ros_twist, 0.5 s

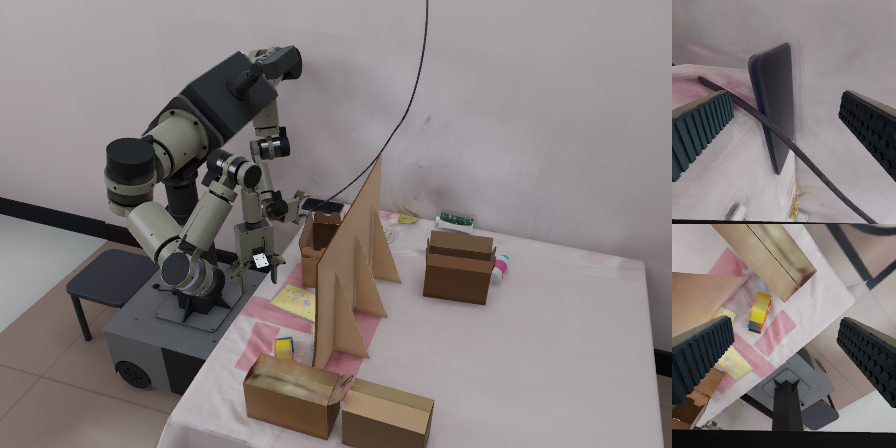R 329 -438 382, -1 -1 -100, -69 -72 2, 76. L 82 452 32, 18 92 -34, 7 33 94, 75. Camera 886 -1413 1325, -28 78 -56, 94 34 0

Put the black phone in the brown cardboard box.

right_twist: {linear: {x: 0.000, y: 0.000, z: 0.000}, angular: {x: 0.00, y: 0.00, z: 0.00}}
right_gripper: {position: 0.076}
left_twist: {linear: {x: 0.012, y: 0.054, z: -0.020}, angular: {x: 0.00, y: 0.00, z: 0.00}}
left_gripper: {position: 0.076}
